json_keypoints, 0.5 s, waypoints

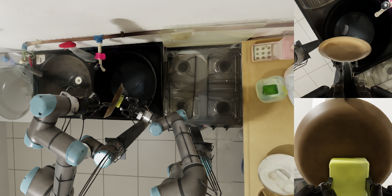R 378 189 211, 48 87 10, 87 -49 0, 59. L 375 196 504, -10 -18 -98, 87 -50 0, 20. Camera 460 -206 1320, -5 20 -98, 0 -98 -20
{"right": {"points": [319.9, 85.1, 198.9, 343.5, 208.6, 210.9, 412.3, 170.4, 210.6]}, "left": {"points": [387.3, 217.1, 621.5, 392.5, 185.7, 504.1, 357.7, 205.5, 504.0]}}

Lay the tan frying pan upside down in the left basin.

{"right": {"points": [312.0, 77.5, 240.7, 353.3, 191.5, 248.9, 387.4, 172.5, 248.6]}, "left": {"points": [387.1, 217.2, 621.6, 383.7, 190.9, 504.1, 366.4, 200.8, 504.1]}}
